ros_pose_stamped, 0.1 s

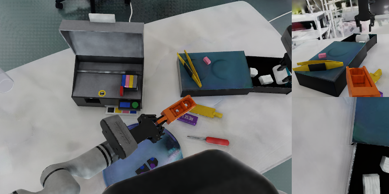R 303 -552 96, 1 -2 -100, 98 -18 2, 38. L 285 -105 99, 29 -87 -39, -96 -25 -16, 10. Camera 101 10 725, 40 -14 -91, -34 -94 0
right_pose: {position: {x: 0.3026, y: -0.5523, z: 0.0956}, orientation: {x: 0.769, y: 0.639, z: -0.001, w: 0.011}}
right_gripper: {position: 0.0383}
left_pose: {position: {x: 0.2851, y: -0.1047, z: 0.0993}, orientation: {x: 0.631, y: -0.544, z: 0.473, w: 0.284}}
left_gripper: {position: 0.0099}

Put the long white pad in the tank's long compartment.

right_pose: {position: {x: 0.3081, y: -0.5558, z: 0.0966}, orientation: {x: 0.766, y: 0.642, z: -0.006, w: 0.018}}
right_gripper: {position: 0.0387}
left_pose: {position: {x: 0.2879, y: -0.1060, z: 0.1002}, orientation: {x: 0.643, y: -0.530, z: 0.468, w: 0.293}}
left_gripper: {position: 0.0000}
